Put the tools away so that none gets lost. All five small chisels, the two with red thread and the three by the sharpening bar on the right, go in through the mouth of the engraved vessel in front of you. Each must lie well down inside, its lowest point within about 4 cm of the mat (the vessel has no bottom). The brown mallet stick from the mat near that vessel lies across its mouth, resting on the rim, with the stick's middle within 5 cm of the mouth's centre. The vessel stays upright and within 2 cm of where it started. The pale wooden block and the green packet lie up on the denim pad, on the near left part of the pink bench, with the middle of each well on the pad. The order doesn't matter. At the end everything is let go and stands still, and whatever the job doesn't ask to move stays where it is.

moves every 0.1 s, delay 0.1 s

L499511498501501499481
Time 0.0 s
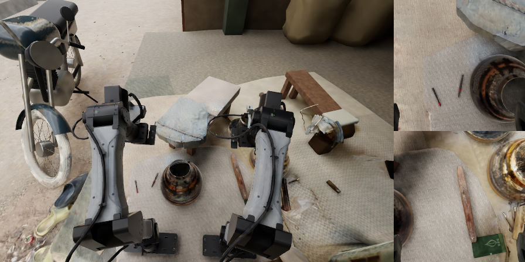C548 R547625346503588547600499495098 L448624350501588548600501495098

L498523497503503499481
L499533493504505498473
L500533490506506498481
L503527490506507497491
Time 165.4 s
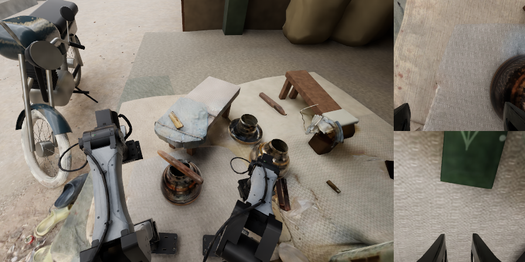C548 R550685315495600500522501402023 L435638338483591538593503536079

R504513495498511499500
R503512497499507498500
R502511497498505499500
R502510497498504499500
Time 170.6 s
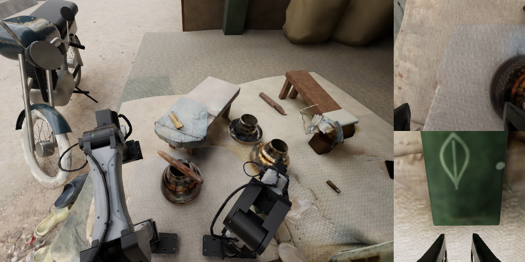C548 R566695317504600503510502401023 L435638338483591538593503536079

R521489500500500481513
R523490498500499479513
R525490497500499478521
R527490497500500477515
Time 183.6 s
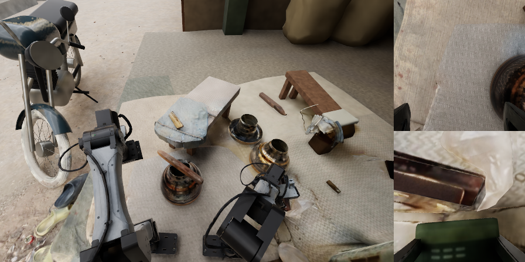C548 R588693319557582507512500401057 L435638338483591538593503536079

R499501500499500500500
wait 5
R497476508502494498500
R494453517504489497500
R488436532507482495500
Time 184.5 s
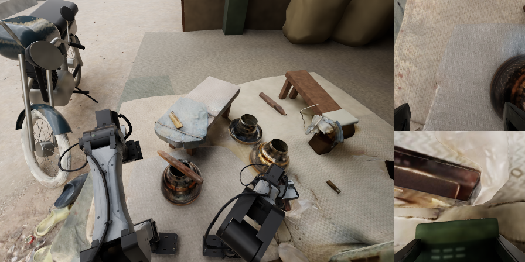C548 R586692317555584505513497401057 L435638338483591538593503536079

R481431543508477494500
R470442543505475496500
R465448543505475497500
R467457541504478498500
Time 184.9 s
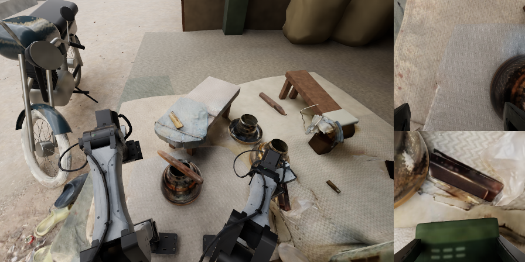C548 R579673328555581521535500406057 L435638338483591538593503536079

R470464537502480499500
R474472531501484500500
R470471535501482500500
R463467540501479499500
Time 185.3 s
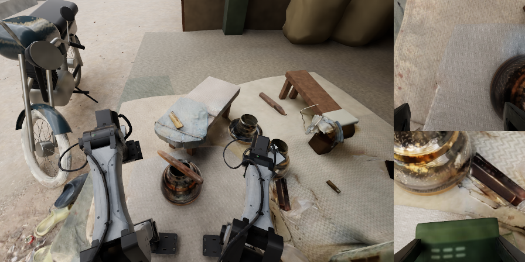C548 R568662340549581532555500416057 L435638338483591538593503536079

R463465540502480499500
R467469536503482499500
R470473531502484499500
R469474530502484499500
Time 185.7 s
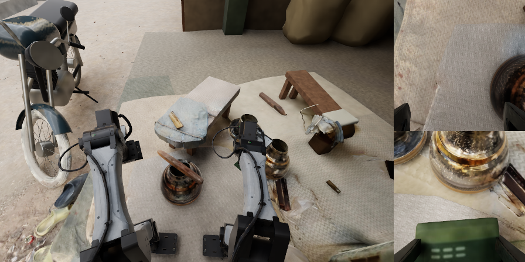C548 R559654351543580541569500427057 L435638338483591538593503536079

R468473530502483499500
R468473530502483500500
R477480520502488500500
R476481520502488500500
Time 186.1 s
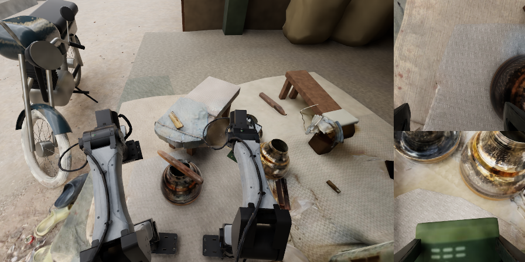C548 R550647360537579548579500439057 L435638338483591538593503536079

R473480522501487499500
R467476529502484499500
R476482520502488500500
R475483519502487500500
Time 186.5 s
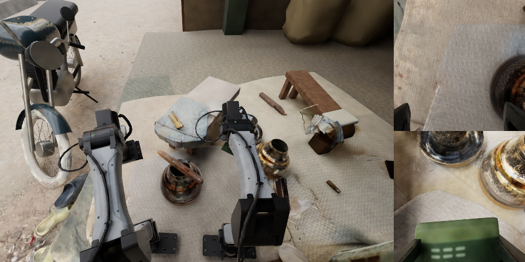C548 R542642368532578554586500450057 L435638338483591538593503536079

R472481522502486500500
R464477528502483499500
R473484519501487500500
R473485519501487499500
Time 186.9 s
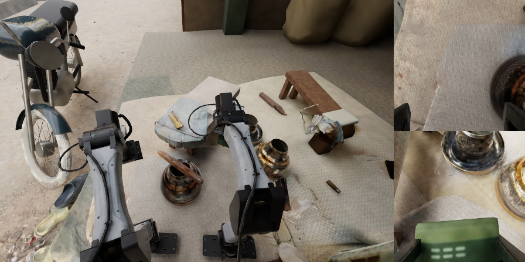C548 R534637375525577558592499460057 L435638338483591538593503536079

R470484522501486499500
R463482528502483499500
R472488519501486500500
R471490518501486499500
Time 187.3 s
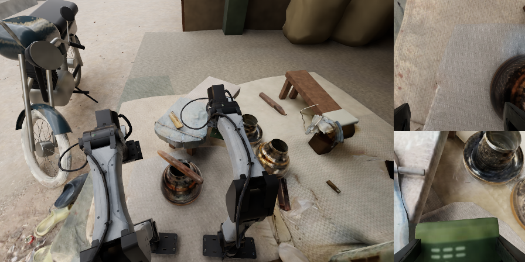C548 R527634381520577561595498470057 L435638338483591538593503536079

R467489521502485499500
R460488527502482499500
R470492518501486500500
R470494518501486499500
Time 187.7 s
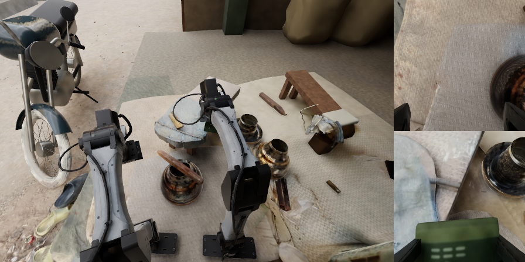C548 R517632389512576564599497484057 L435638338483591538593503536079

R466493521502485499500
R459493527503482499500
R468497518502486499500
R468498518502485499500
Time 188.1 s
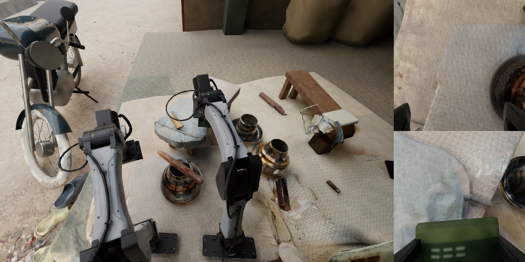C548 R509632396506576565600495496057 L435638338483591538593503536079

R465496523504484500500
R460496527505482500500
R457504526504480499500
R458507524503479499500
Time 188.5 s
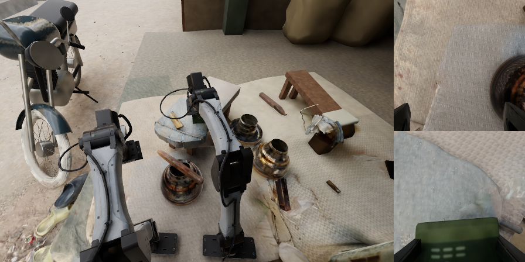C548 R500633404498573568599494510057 L435638338483591538593503536079

R462507521503480499500
R473510515502483499500
R483512509501486499500
R488513505500489499500
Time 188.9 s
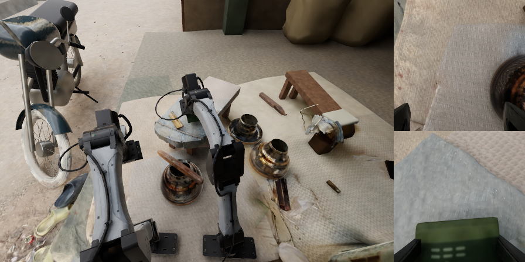C548 R493637410489572568597492524057 L435638338483591538593503536079

R492517503498490499500
R494519502497492499500
R494517502498493500500
R498515501499495500500
